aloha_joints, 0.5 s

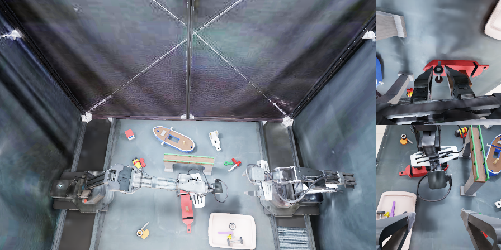R joints -2 -55 43 0 59 0, 1 -243 259, 1 66 -75, 100 -1 1, 65. L joints -2 39 -25 4 82 -13, -1 -26 57, 9 10 -99, -98 -16 -11, 29. Camera -222 6 1251, 44 0 -90, 2 -100 1
[-0.035, 0.681, -0.440, 0.078, 1.435, -0.231, 0.44, -0.031, -0.962, 0.758, 0.006, 1.036, 0.000, 1.00]

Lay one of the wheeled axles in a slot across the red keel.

[-0.036, 0.686, -0.446, 0.078, 1.423, -0.230, 0.00, -0.031, -0.962, 0.758, 0.006, 1.036, 0.000, 1.00]
